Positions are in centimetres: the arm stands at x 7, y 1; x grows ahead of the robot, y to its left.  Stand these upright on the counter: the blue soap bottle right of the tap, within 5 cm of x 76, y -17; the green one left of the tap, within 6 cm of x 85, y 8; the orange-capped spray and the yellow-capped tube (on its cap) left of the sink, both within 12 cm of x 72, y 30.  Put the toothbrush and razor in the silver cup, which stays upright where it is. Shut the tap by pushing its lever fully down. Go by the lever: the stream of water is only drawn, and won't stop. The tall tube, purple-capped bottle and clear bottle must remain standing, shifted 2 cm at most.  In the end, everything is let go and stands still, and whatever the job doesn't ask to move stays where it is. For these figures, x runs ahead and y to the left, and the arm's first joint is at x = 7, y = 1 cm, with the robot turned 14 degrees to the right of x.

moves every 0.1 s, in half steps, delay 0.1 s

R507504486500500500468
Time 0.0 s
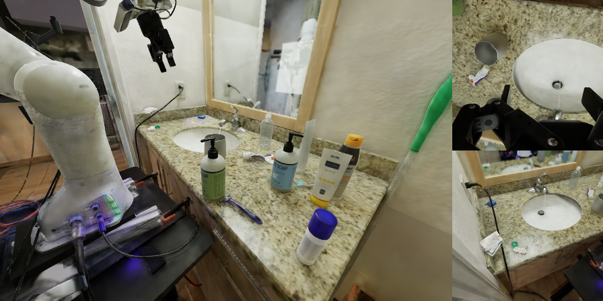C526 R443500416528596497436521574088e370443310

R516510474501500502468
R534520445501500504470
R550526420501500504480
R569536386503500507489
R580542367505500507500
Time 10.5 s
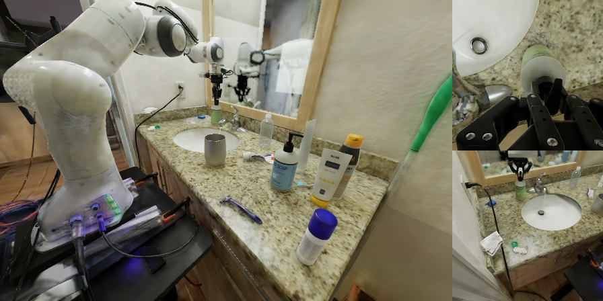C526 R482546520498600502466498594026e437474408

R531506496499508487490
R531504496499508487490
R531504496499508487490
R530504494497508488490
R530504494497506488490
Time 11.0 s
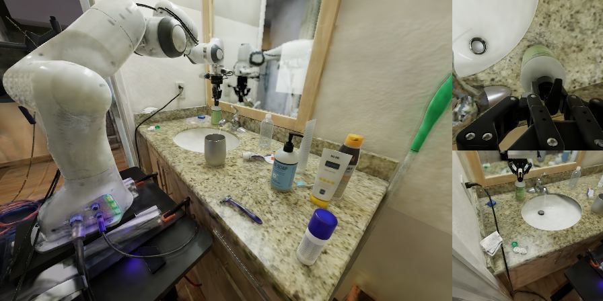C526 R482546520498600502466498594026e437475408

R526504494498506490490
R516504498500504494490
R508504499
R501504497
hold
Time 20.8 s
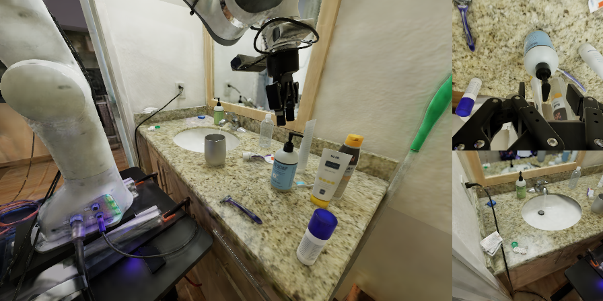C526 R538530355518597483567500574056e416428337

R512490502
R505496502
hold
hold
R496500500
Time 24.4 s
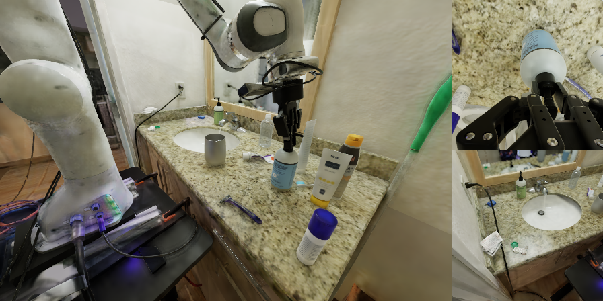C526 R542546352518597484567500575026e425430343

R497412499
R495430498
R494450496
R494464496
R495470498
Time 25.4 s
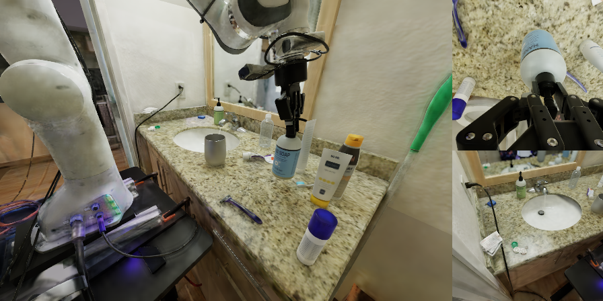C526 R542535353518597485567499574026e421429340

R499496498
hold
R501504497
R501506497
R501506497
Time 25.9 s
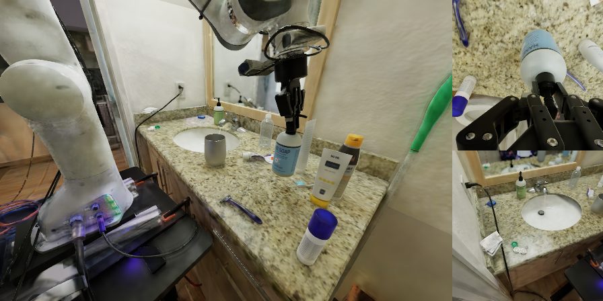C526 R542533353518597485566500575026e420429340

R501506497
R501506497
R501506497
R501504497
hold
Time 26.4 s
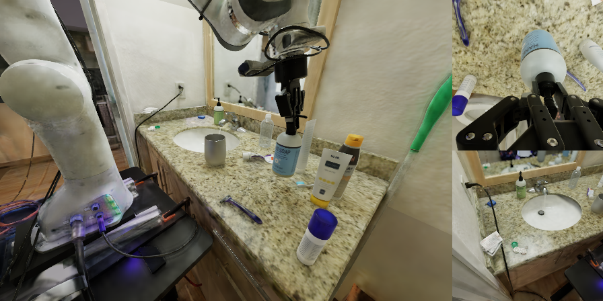C526 R542534353518597484566500575026e420429340

hold
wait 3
R496498517
R490496534500498500490
R477492567500492500490
R467490595500486500490
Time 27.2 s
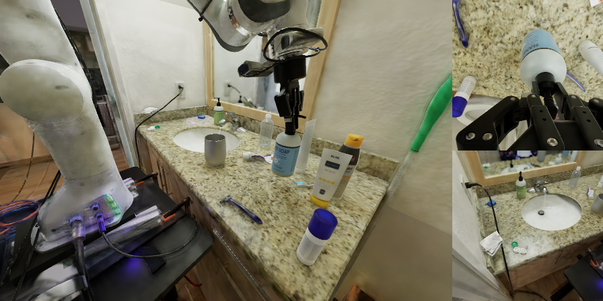C526 R542534355518597484566500575026e420429340

R450484630500476500490
R438480652501468502490
R428476664501460502490
R426474665501456502490
R428474664501450502490
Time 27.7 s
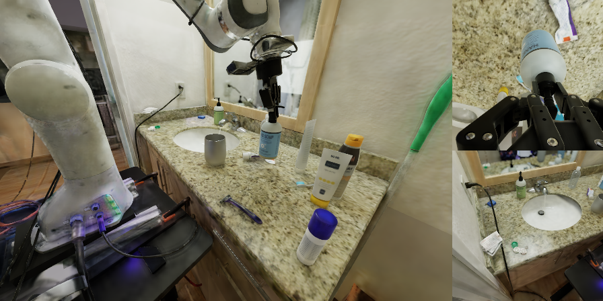C526 R535532381522597487551500586026e418429343

R431476661501446504490
R438476663500442504490
R446476668502440506490
R464478676502440506490
R480482682502440506490
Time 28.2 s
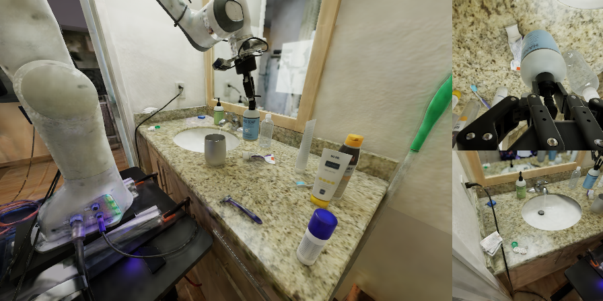C526 R522528413526596494520500598026e417429347

R507492686500440506490
R529502691500442506490
R553518688500446506490
R569530684500452506490
R572550659500460504490
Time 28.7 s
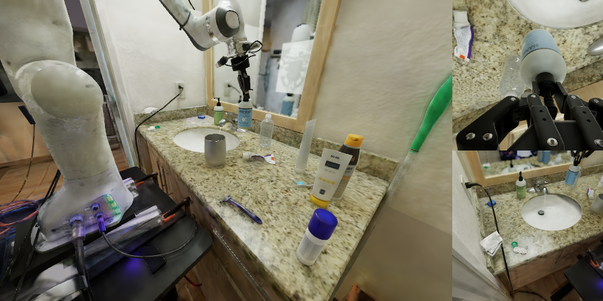C526 R522527445526597504484500599026e424432360

R569564636500466504490
R555574601500472504490
R542576574501478504490
R528568549503486503490
R519560531505490502490
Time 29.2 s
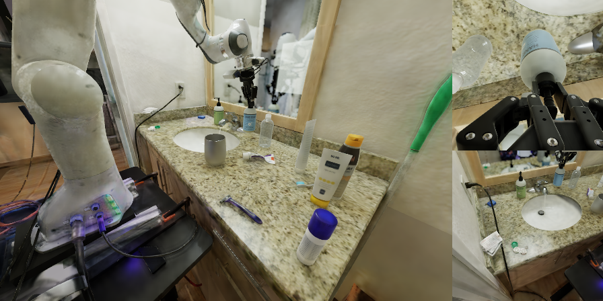C526 R531539463524597505468503595026e436442376

R511542522505492502490
R505530517506494504490
R502514516506496504490
R501506514506496504490
R499504513505496502490
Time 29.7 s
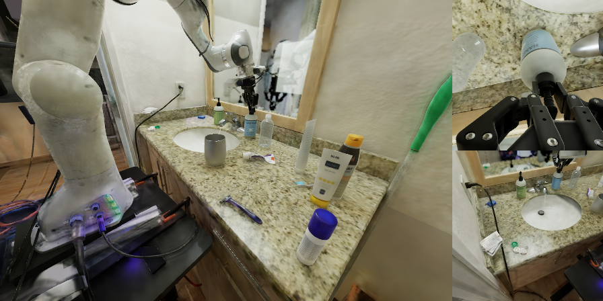C526 R533546465524597506466503594026e438445379

R499504513505496502490
R499504513505496502490
R501504513505496502490
R500504511503496503490
R500504506
R501504504
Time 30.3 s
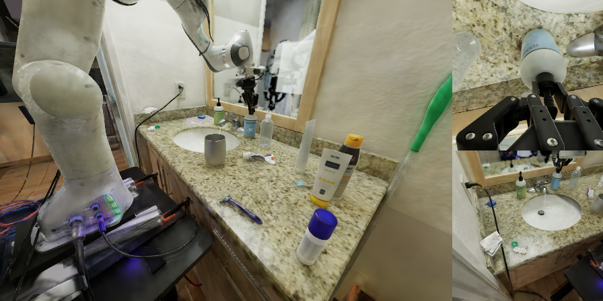C526 R532546466523597508465500594026e439445380

R503504503
R503504501
R503504501
R502504499
R501504497
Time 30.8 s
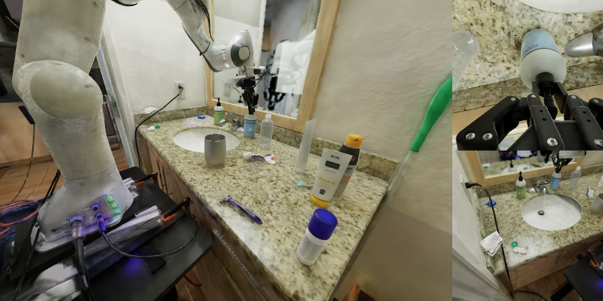C526 R532546467522597509464500593026e439445380

R501504497
R501504497
R500504496
R499504496
R499504496500500500530
R499502496500500500530
R499502496500500500530
R499500498500500500522
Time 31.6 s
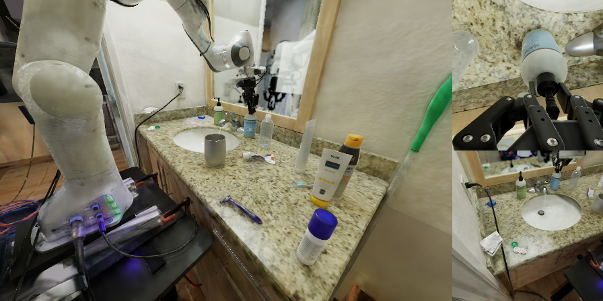C526 R533547466522597509464500593038e439446380

R494480500500500500513
R491460499500500500505
R484426498
R476394493
R473380476
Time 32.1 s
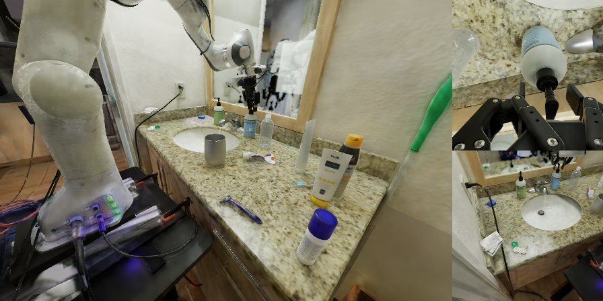C526 R533544467523597509464500593055e439445379

R473376464498498501500
R486392432498498501522
R497410406496496501522
R512432368497496503520
R520446339497496503511
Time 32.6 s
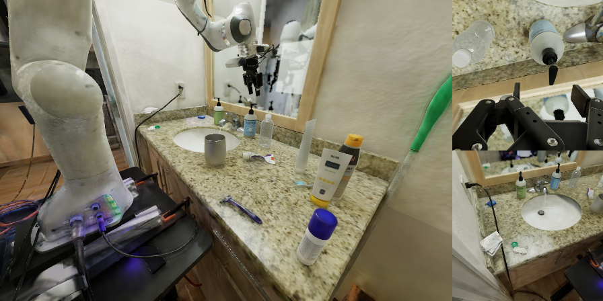C526 R534524460524597510463500593071e434439372

R527462319498494505500
R529472312500494504500
R527482313500492504500
R526490317499492503500
R527494325501490502500
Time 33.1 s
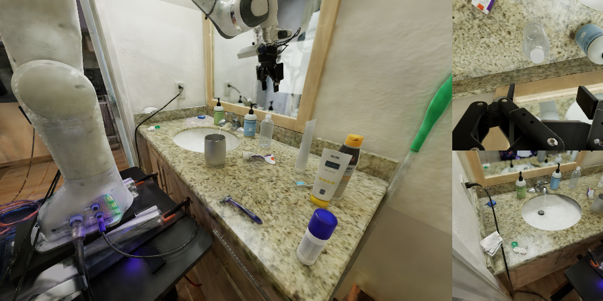C526 R546518428523597509460501592078e431434360

R530496331503490501500
R535496333503490501500
R540496336502490499500
R543500337502490499500
R544504340502490499500
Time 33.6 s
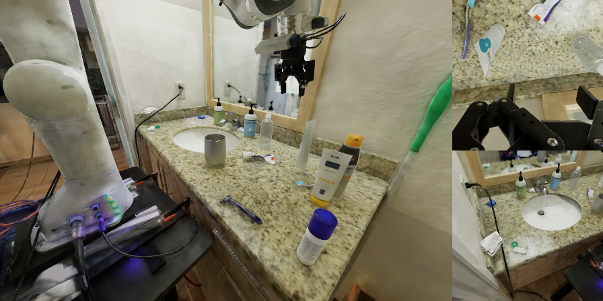C526 R556518394521597510456501590078e431432352

R545512342502492499500
R549522343502492499500
R555532347500492500500
R563536350500494500500
R564534369
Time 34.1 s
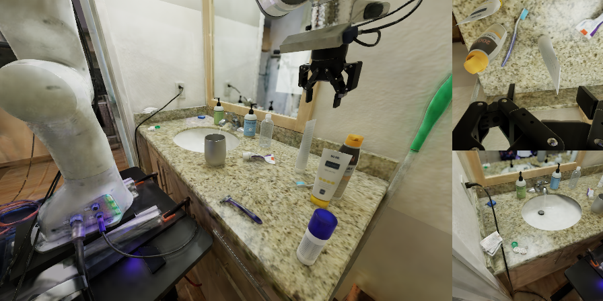C526 R565522362521597512451499587078e435433347

R561532388497496499500
R548524421
R537518447
R525508475
R516500491
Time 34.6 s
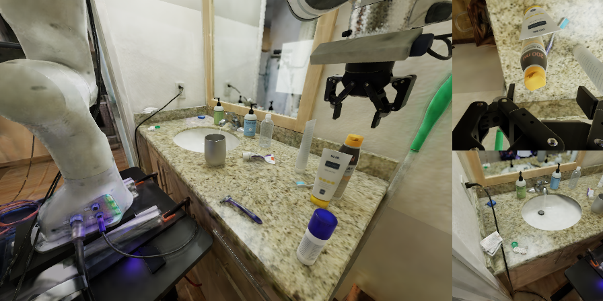C526 R574528342521597512450500587078e443437347

R508494499
R503492501
R500494500
R498494501
R498496501
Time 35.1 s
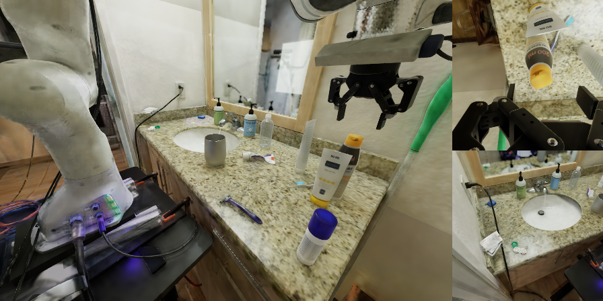C526 R575528342522597511450501586078e445438347

hold
hold
hold
hold
hold
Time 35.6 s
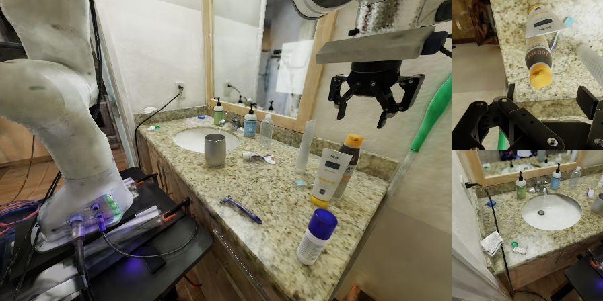C526 R575527342521597512450500586078e445438347

hold
hold
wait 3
R502512499
R502526499
R504546499
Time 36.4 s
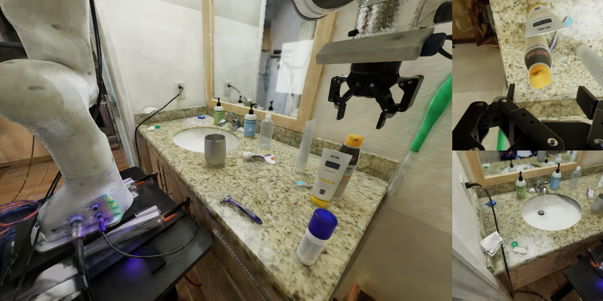C526 R575528342520597512449500586078e445438347

R506562500
R511574500
R511578500
R512576502
R512572502
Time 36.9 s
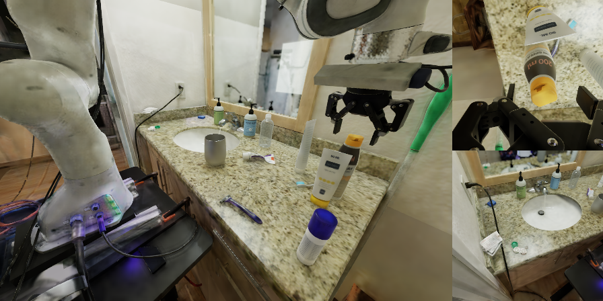C526 R576539342519597512450499586078e450441349

R509558501
R506546500
R504526499
R501512497
hold
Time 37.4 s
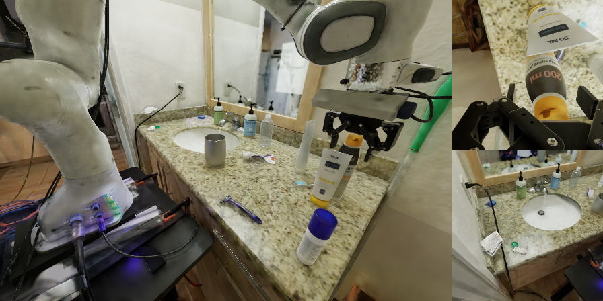C526 R578549343518598512450499586078e454444350

hold
R499498498500500494460
R496500500500500496460
R492500501501500497460
R493498503502500499460
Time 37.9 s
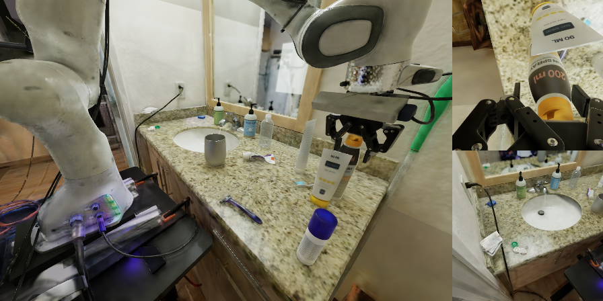C526 R579549342520597512450500586061e454444350

R493496503502500499460
R494494502500500500460
R496480501500500500460
R498466501500500500460
R500442500
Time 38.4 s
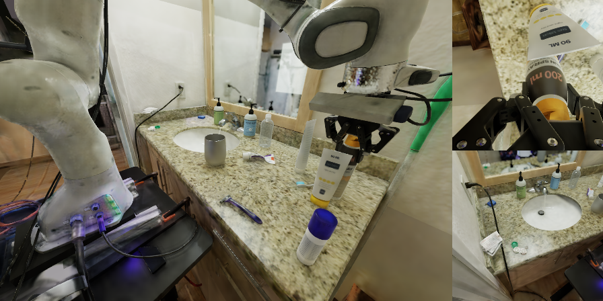C526 R578549343521597512450500586049e453443350

R498424501
R496426500
R496434495
R497456493496500506490
R500476489494502507490
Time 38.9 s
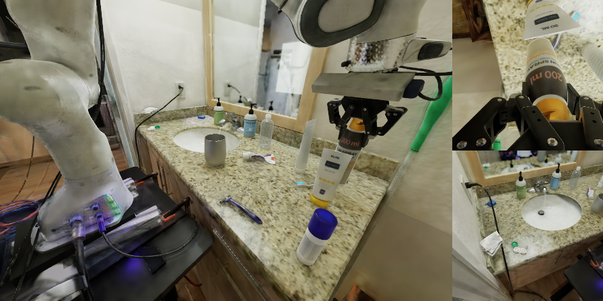C526 R578538344523596515448499586049e449441348

R502490488492502507490
R503496486492504507490
R504496488492504507490
R504496488494504507490
R507496491493504505490
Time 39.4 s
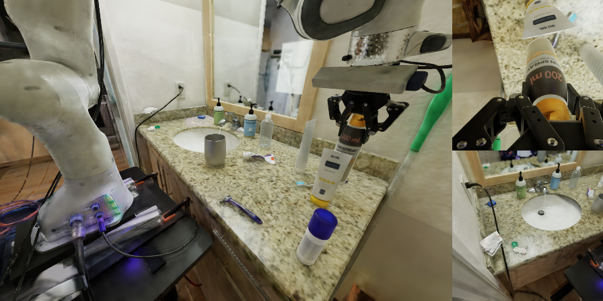C526 R577537344522596515448499586049e448440348

R509498494495502504490
R507502497
R506504500
R504506499
R502504499
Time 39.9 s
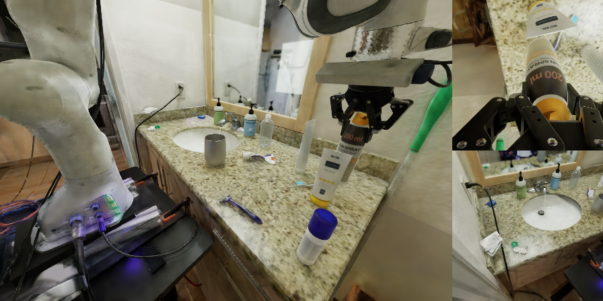C526 R578536343520597512449500586049e449441348

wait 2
R498496501
R498496501
R498496501
R496498501
R496498501
R496498501
R496498501
R497482508
R500466515
R501428530502498499490
R504398543500496500490
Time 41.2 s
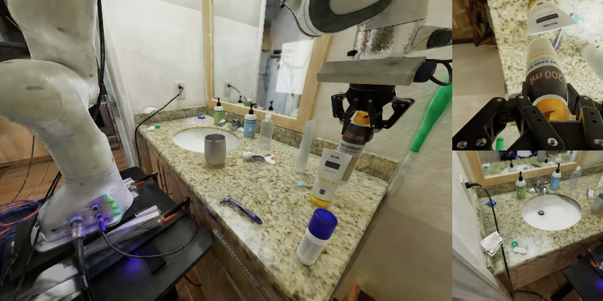C526 R578534344520597512449500586049e449441349

R502362559500494500490
R500340571499492498490
R493334580499490498490
R486336585499488498490
R471368585500488500490
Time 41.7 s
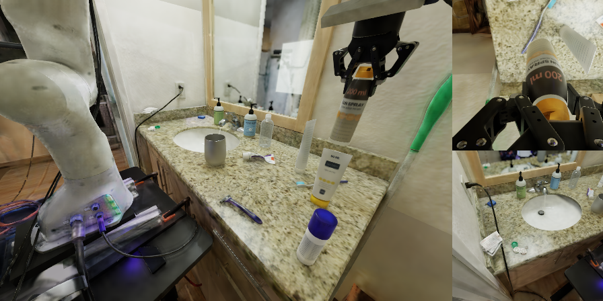C526 R578508355520597514445500583049e444438349

R462396584498488501490
R440438593498488501490
R420464603498488501490
R398488622500484500490
R380502636500482500490
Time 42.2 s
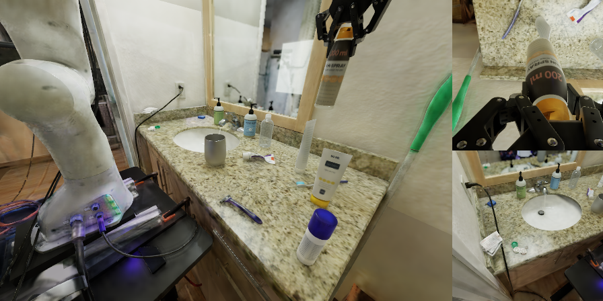C526 R569489372519597515438500579049e437434349

R368512645502480499490
R367518648501480497490
R369524647502480495490
R373530645502480495490
R374534643502480495490
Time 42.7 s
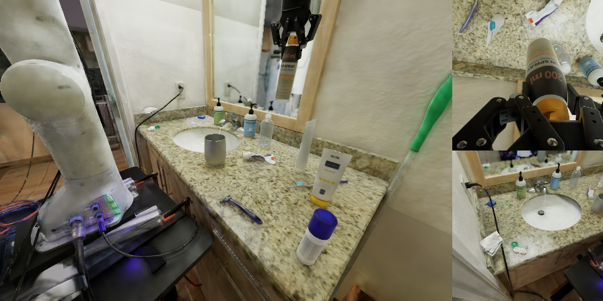C526 R546490400514598516429499570049e424430347

R375536640502480495490
R376538638503478492490
R378538637503478492490
R378538637503478492490
R378538637504480494490
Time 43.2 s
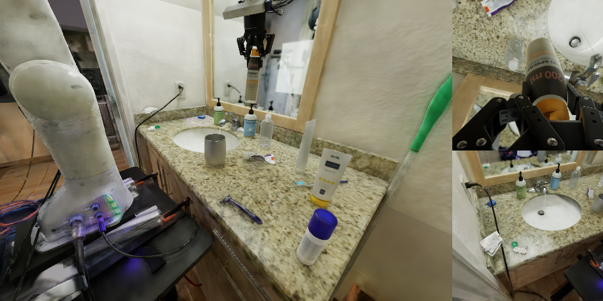C526 R522496428512598518419499559049e416429346

R381540638504480494490
R382540637502480495490
R385540638502480495490
R388540641502480495490
R392540646504480494490
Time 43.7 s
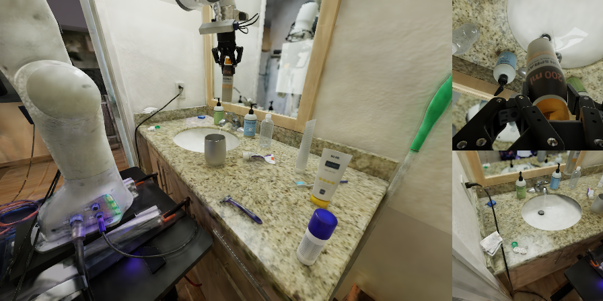C526 R497501453509598520412499547049e413428349

R394540650503480497490
R395538654503482497490
R398532659503482497490
R410530652503484497490
R419530642504486499490
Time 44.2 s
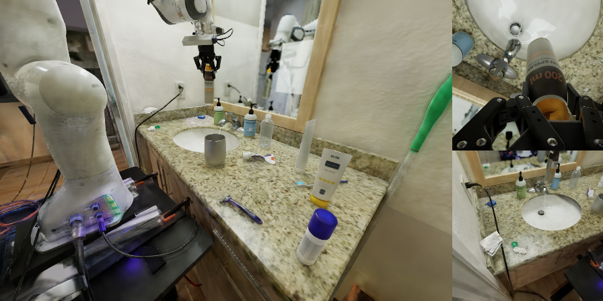C526 R473507478507598521406500535049e414430357

R443526615504490499490
R462524595506492498490
R485516566506496498490
R498510544
R506504530
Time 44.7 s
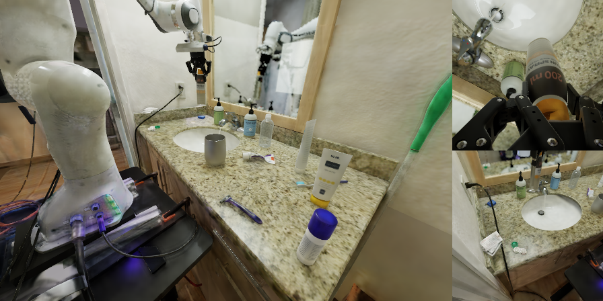C526 R462511493506598521404500529049e417433367

R505502524
R504502522
R504504520
R503506518
R501506514
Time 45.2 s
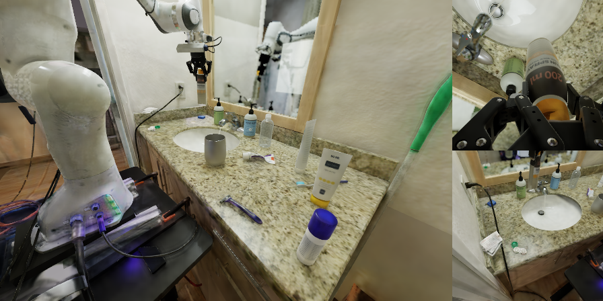C526 R462511495507597523404500529049e417433368

R501504508
hold
hold
R501496497
R501498497
